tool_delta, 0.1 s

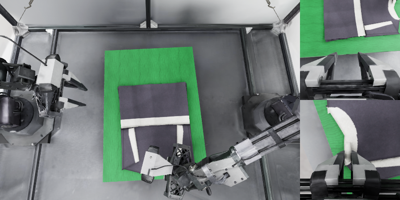R 58 703 -22, -24 97 6, 22 -1 98, 11. L -200 564 182, 64 77 0, -1 0 -100, 41. Camera 799, 0 96 29, 100 0 0

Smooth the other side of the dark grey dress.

R512507466502492499489 L500500500500500500501
